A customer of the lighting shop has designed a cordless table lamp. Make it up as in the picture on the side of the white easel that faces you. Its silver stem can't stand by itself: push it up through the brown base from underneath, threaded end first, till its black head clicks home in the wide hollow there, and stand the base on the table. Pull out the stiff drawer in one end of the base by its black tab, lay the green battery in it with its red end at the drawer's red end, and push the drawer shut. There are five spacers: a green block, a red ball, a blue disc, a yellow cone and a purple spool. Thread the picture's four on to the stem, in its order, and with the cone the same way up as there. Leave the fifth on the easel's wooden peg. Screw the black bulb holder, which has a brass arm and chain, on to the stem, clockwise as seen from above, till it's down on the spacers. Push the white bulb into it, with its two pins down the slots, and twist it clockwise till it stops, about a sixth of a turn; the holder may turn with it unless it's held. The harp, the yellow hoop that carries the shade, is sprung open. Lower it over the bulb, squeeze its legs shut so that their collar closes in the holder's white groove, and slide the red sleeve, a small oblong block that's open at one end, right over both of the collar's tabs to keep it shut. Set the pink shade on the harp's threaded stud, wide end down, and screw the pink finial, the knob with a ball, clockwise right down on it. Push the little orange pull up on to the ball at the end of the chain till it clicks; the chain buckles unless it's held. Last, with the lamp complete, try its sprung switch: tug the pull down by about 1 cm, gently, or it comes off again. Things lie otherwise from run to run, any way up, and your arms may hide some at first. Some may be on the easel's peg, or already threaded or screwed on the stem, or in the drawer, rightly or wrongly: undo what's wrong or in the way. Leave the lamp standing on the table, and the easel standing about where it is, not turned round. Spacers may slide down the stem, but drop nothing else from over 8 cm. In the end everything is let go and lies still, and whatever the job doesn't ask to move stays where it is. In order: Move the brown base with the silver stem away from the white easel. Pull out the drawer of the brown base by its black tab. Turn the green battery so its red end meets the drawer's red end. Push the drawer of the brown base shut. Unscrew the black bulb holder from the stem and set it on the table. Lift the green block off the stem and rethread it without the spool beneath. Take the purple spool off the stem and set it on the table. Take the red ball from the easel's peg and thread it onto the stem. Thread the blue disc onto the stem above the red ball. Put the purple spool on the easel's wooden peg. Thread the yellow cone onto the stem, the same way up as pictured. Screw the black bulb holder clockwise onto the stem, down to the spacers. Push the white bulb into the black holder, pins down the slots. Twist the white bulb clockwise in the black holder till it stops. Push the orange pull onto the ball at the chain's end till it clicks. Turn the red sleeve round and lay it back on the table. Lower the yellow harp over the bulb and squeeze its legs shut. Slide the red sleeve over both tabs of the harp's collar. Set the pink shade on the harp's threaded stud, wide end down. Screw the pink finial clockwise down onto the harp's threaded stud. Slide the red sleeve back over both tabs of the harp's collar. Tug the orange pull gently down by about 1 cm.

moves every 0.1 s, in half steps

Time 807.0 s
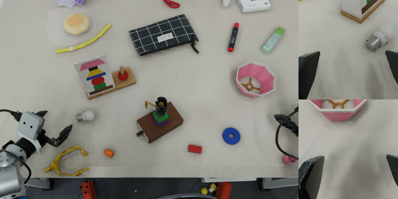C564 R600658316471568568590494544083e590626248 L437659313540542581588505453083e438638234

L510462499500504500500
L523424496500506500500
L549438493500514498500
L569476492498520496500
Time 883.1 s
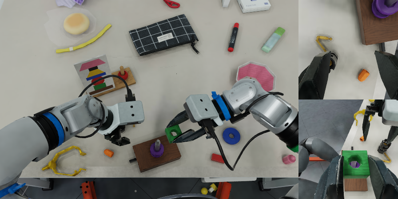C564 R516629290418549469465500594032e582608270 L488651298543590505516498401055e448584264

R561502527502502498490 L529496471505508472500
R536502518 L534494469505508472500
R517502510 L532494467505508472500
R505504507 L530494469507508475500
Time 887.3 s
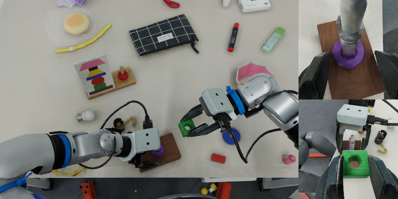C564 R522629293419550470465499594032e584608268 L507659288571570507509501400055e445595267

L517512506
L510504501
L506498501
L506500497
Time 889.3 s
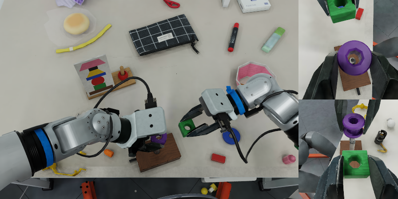C564 R522629293419550470465499594032e584608268 L509632289571570509510503401035e444580259

L502498496
hold
hold
L501502530500492500490
L501506561504486500490
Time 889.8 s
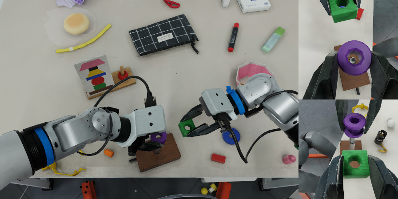C564 R522629293419550470465499594032e584608268 L509633291571570510512502401035e445580260

L499510580506480501490
L501522581504478498490
L504534577500476498490
L504542575500474498490
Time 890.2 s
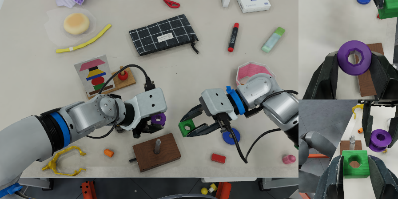C564 R522629293419550470465499594032e584608268 L509639303568571518523502403035e450584266

L502524553502482498490
R485500494 L502526553502482498490
R471500491 L504534557500480498490
R457500485 L506546569498474498490
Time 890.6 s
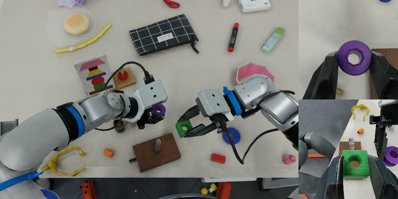C564 R519629292419550471466499594032e583608269 L509646312565572524534501406035e454589271

R469500487 L504524551502482498490
R469500487500500498490 L502524553502480498490
R467500486 L502534559502478498490
R460500481 L503546567502474498490
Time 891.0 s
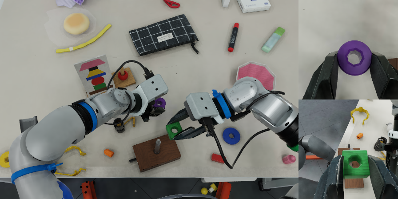C564 R514629291419551472466498594032e582608271 L510654321562572531545500411035e459595275

R471502485 L500524552504480498490
R470502485498498498490 L500522538504484498490
R469502487 L501528526502490498490
R468502484 L504536521502492498490
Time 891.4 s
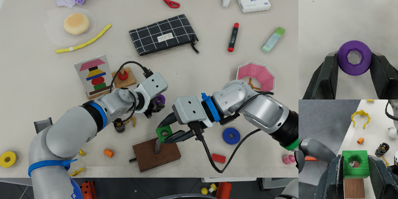C564 R509629289419551472466498594032e580609273 L510660326559572536552500415035e462601277

R473502487 L500526522504494498490e508536503
R479502490 L500516516504496498490e504528500
R489502491 L501512512
R495502493 L501510506
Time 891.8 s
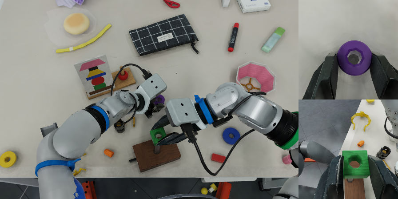C564 R505629288419551472466498594032e578609275 L510665328559571539555500417035e463607277

R499500494 L502512504
R498500496 L502512504
R498500496 L504512504
R498500496 L502512504
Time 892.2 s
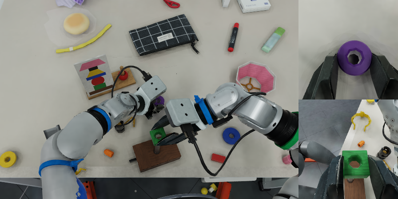C564 R505629288419551471466499594032e578609275 L510668329559571540556500417035e464609277

R498500496 L500508502
R498500496
R498500496
R498500496
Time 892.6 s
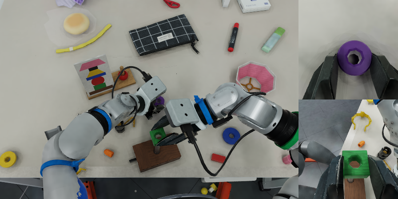C564 R505629288419551471466499594032e578609275 L510668329559570540556500417035e465610277

hold
hold
hold
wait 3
R500518500502500496490 L502500500500500500518
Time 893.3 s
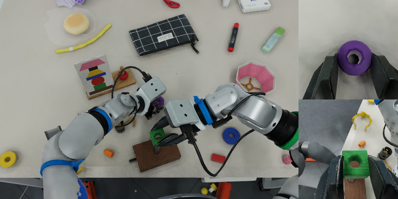C564 R505629287419552471465499594032e578609275 L510668329559571540555501417035e465610277

R498536500 L502500500500500500518
R498532500 L502500500500500502516
R500532502
R502530502
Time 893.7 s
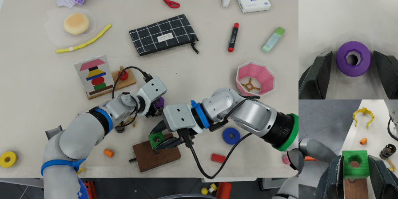C564 R505634287420553471465499594032e578611275 L510669329559571539555501416052e465610277

R502532502
R502520504
R502518504
R502518504
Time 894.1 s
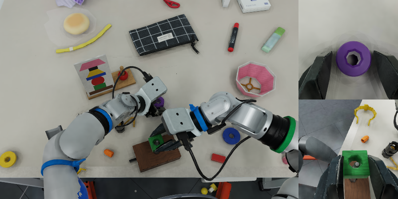C564 R505637287420552470464499593032e578613275 L510668329558571539555501416052e465610277

R502522504
R502524502
R502522502
R502516502
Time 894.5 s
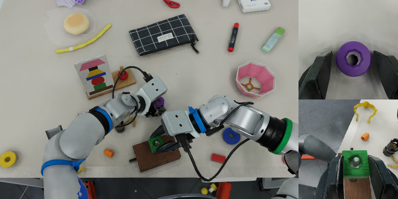C564 R505640287420553471465499594032e578614274 L510668329558571539555501416052e465610277

R502512502
R502506502
R502506502
R502504502
R502504502
R502504502
R502504502
R502504502
R502504502
R502504502
R502504502
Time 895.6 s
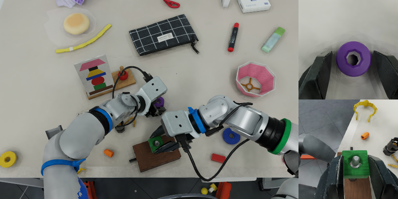C564 R505641287420553471465499594032e577615274 L510668329558571539555501416052e465610277

R502504502
hold
R500500500500500500516
R500500500500500500516
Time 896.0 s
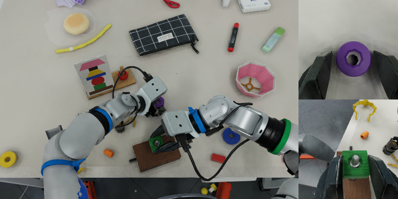C564 R505642287420553471465499594038e578615274 L510668329558571539555501416052e465610277

R500500500500500500514
hold
hold
hold
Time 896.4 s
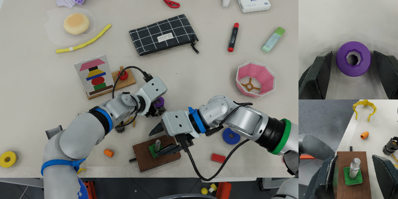C564 R505642287420553471465499594046e578614274 L510668329558571539555501416052e464609277

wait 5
R525476507 L483466494502494498500
R549452515 L465432486504488498500
R568460524501506494523 L463440488504478496500
R572480522501510492523 L481468492505472494500
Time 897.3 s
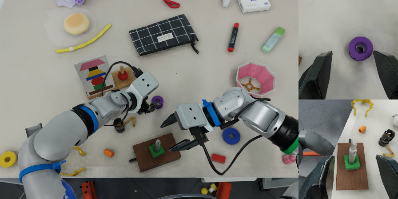C564 R514637290421556473467499595062e582611271 L504660328554570547562505422052e458602275

R561498517501512490513 L492488501505474492500
R559512515501514488500 L489488509505474492500
R561524515502516484500 L489492513507472493500
R567532517500518484500 L489494513507472493500e485522494
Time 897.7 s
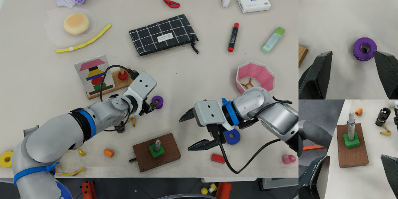C564 R525640292424562480476502597069e586608265 L502659329548567557573506432052e455602274

R568534518502520482500 L488494515507470493489e485526494
R573536516500522482500 L488490517509470495489
R571534516502520482500 L490488517511472495493
R571536516502520482500 L488492515509472495500
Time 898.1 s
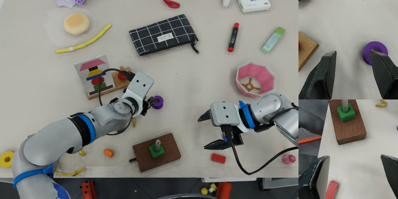C564 R536646295429570489488503599069e589606260 L499658332538563568584508446041e454606273

R573536516502522480500 L488494515509470493500
R571534514500522480500 L488494515507472493500e496528496
R573534514500522480500 L491494513507472493500e496534496
R577536512502522480500 L490492515509470493500
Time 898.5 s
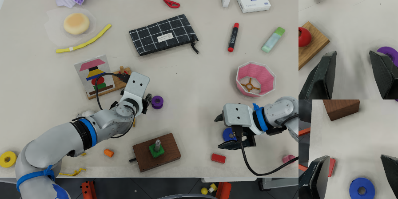C564 R548651297437577498501504600069e591604256 L496659334526560575592507462041e454610273

R575534512502522480500 L492486517511474495500
R575534510502522480500 L490488517511472493500
R577534511502522480500 L488492515511470493500
R578532509502522480500 L489494513509470493500
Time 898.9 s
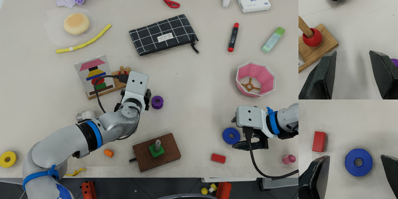C564 R559656298445583505512502599069e591603254 L495658336516556582597508476041e455613273

R550520505502514486500 L484494516509466493500
R526508503501506492500 L482494518511462493500e516540498
R512504499 L478496520511458491500e523546496
R510502499 L475488523515458494500
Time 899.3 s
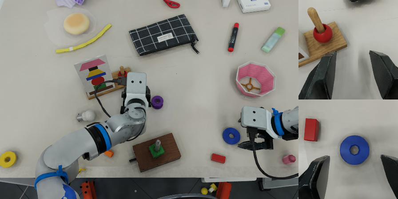C564 R564659299449586508516500599069e592603253 L491658339497551586600506500041e459619273

R508502499 L473484525515456494500
R508502499 L473490523515456494500
R508502499 L472500517511466495500
R508502499 L474504513508476497500
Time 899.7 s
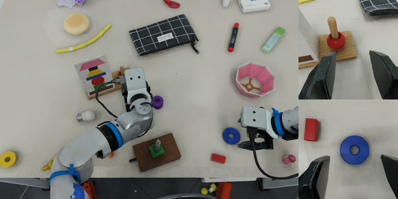C564 R564659299449586508516500599069e592603253 L487657343479545587597503522041e465622274

R508502499 L477508510506484499500
R508502499 L483508506504488498500
R508502499 L485510506504490498500
R508502499 L487510507504490498500
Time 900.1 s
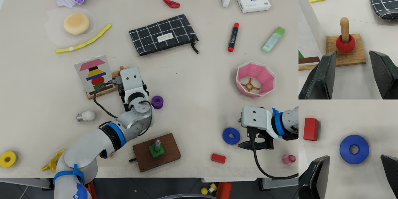C564 R564659299449586509517500599069e592603253 L484658344472543586595502530041e467624274

R506502499 L489508505504492498500
R504500498 L494504501
R504500498
R504500498
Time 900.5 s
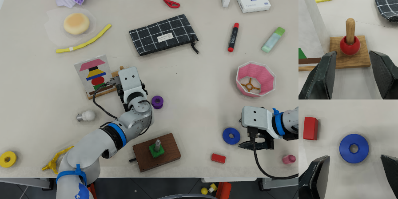C564 R564659299450586509517500599069e592602253 L482659345469542585594502534041e468624274

L502504498
L502504498
hold
hold
hold
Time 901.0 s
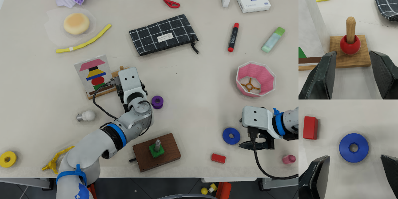C564 R565659299450586509517500599069e592603253 L482659345469542585594501534041e468625274

hold
R490526503498502500500 L497508512
R477550506498504500500 L491516525498500498500
R473554505 L485518529
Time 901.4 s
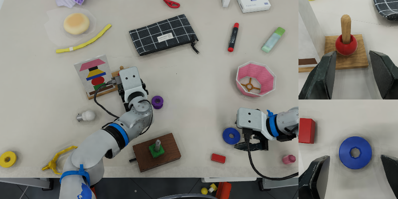C564 R562664299450586508518501598069e591605254 L483661347471543586595500532041e470625274

R479542504 L479514526
R490522503 L483508524
R494510501 L487508523
L486504517
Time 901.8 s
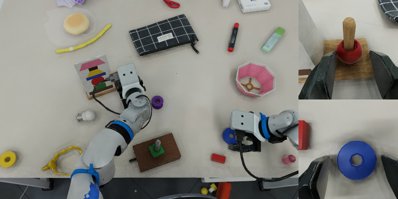C564 R560667300450586509519501598069e591607256 L481663351470543585594500533041e476626274

R496502502 L487500509
R496502500500500502473 L494496503500500502460
R496502500500500502473 L498496502500502500460
R498500500500500502484 L500496502500502500468
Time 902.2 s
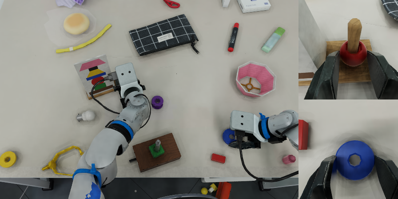C564 R561668299450586509519501598050e591608256 L480664351470543585594500533033e476626274

R498500502500498500493 L500496502500500500468
R498500502500498500493 L500496502502500500468
R496500502502498500493 L500496502
R496476502 L500470502
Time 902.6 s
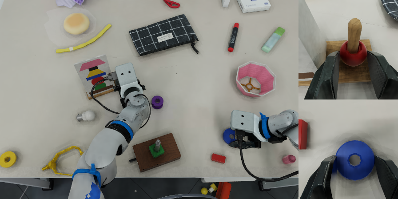C564 R561668300451587509520501598050e591607256 L480663351470543585594500533033e475625274

R494452501 L498444502
R494432501 L502426500
R488426501 L504422500
R488428501 L504424498
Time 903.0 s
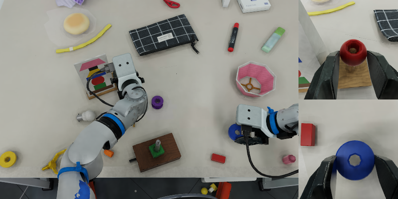C564 R562657300452587510520500598050e591602254 L480652352470542586594500533033e469620276

R488428501 L502426498e479474504
R488452501 L502452498e490488501
R492476499 L500470500
R490492499 L494488501
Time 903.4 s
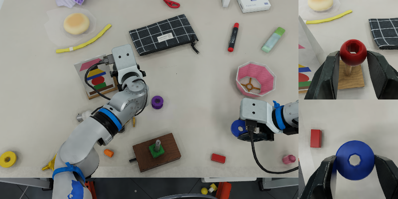C564 R561651300452587510520500598050e591600252 L481644351471543586595499532033e467617276

R492492501 L494496499
R492494501 L494498499
R494494503 L494496499
R494494503 L494496501
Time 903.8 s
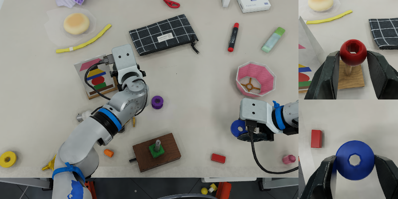C564 R561651300452587509520500598050e591600252 L481644351471543586595499532033e467617276

R494494501 L494496501
R492494501 L494498501
R492494501 L494498501
R494494503 L494496501
R494494503 L496496500
R494494503 L496496500
R492494501 L496496502
R492494503 L494496501
R492494501 L494498501
R494496501 L496498502
R494496501 L494496501
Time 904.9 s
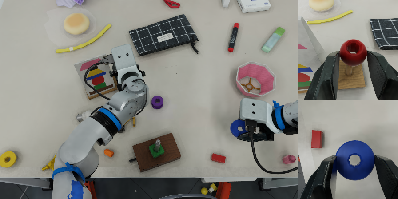C564 R561651300451587509519500598050e591600252 L480644351471543585595500533033e467617276

R496496504 L496496500
R496496502 L498496500
R496496502 L496496500
R494496501 L496498502
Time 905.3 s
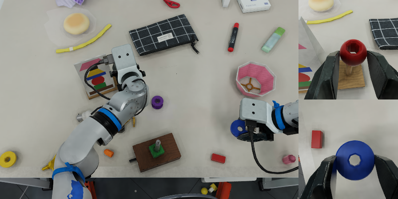C564 R561651300451587509519500598050e591600252 L481644351471543586595499532033e467617276

R494496501 L496496502
R494496501 L496498502
R496496502 L496496500
R496496502 L496496500
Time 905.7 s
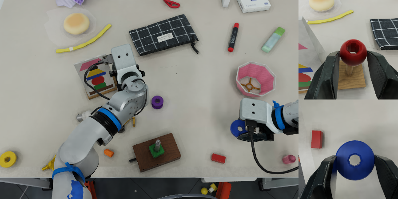C564 R561651300451587509519500598050e591600252 L480644351471543585595500533033e467617276

R464474494502484502490 L515486490502520502490
R433454485502468502490 L531476477504542500490
R412442476502456500490 L539474460504560500490
R413446468500456498504 L548482447502566500490
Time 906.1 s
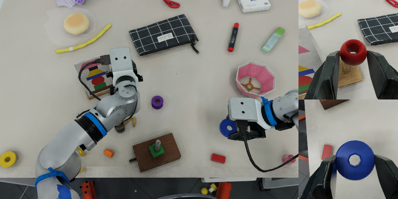C564 R550643297449586501502500600050e590600256 L483641348490541591599499511033e457616273

R413446464500456498500 L549488435500568502490
R415448465500458498490 L548488429500568502490
R418446463500458498490 L545488422500566502490
R420446461500458498504 L543486418500566502490
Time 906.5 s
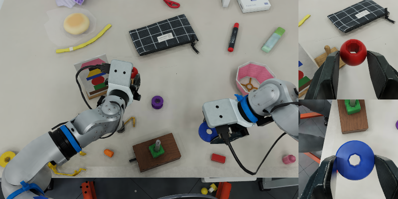C564 R535633292450586488475499597050e586600264 L490639336526541588596500472033e445613266

R450466474500474498500 L544486414498566502490
R479486488500488498490 L540486412498566504490
L538488408498566504490
R498498500502498500504 L535486405498564502490
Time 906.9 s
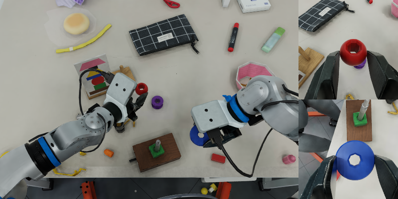C564 R531630289452586483467501595050e584599268 L497636321557542571578501437033e438608260

L533486401498564502490
R496498502502498500490e498484498 L533484401498564502490
Re498482496 L533482401498564502490
R498502498498498500504 L531480401498562502490
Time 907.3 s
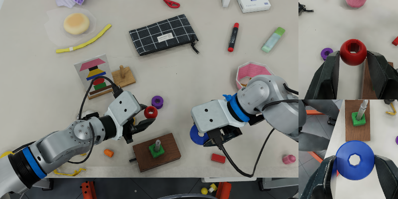C564 R531630289453587484467499594050e584597267 L503634304579545543548500412033e434604254

R498506498 L527476400500562500490
R498500500500500500490 L525474400502562500490
L515480437502540500490
R496498500500500500504 L505488472502518500490
